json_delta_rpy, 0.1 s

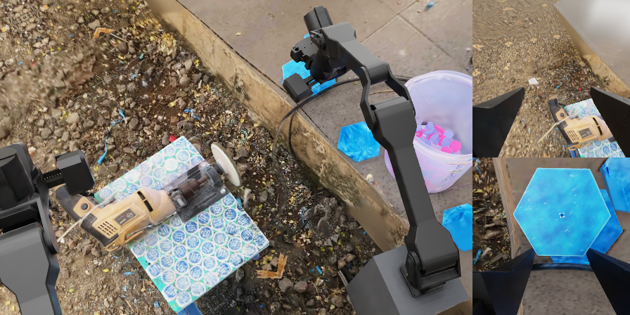R 533 -323 -133, 12 4 -99, 25 -97 -1, 65. L 349 306 278, 77 0 -64, 1 -100 0, 86. Camera -95 119 1151, 37 -14 -92, -35 -94 0

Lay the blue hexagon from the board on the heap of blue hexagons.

{"right": {"position": {"x": 0.7, "y": 0.2, "z": -0.1}, "grip": 1.00}}
